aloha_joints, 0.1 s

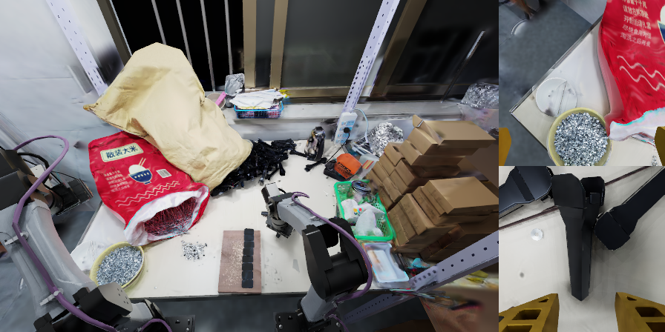R joints 16 94 58 -46 12 50, 303 -180 57, 19 -17 -97, -57 -82 3, 34. L joints 42 81 106 -78 0 0, 236 443 354, 46 41 -79, 67 -74 0, 93. Camera -91 -50 827, 69 -1 -72, -3 -100 -1
[0.732, 1.406, 1.851, -1.357, 0.001, 0.001, 1.00, 0.272, 1.649, 1.014, -0.800, 0.209, 0.865, 0.37]

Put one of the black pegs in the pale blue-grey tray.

[0.732, 1.406, 1.851, -1.357, 0.001, 0.001, 1.00, 0.256, 1.689, 0.986, -0.709, 0.204, 0.848, 0.37]
